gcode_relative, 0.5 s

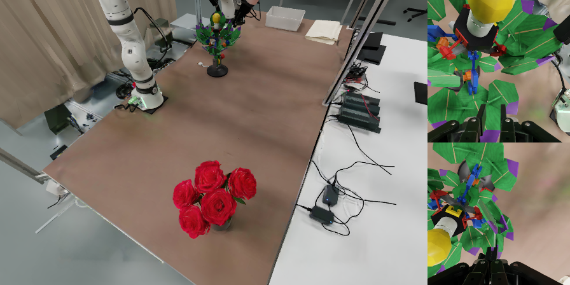R 165 58 385, 39 15 -91, -38 92 -2, 4. L 275 76 311, -53 7 -84, -59 69 43, 21. Camera 859 -1159 866, -32 51 -80, 86 50 -3

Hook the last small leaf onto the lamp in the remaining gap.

T1 G91 G1 X-0.3 Y1.3 Z-1.5 A-1.1 B-0.4 C0.3 S0.0
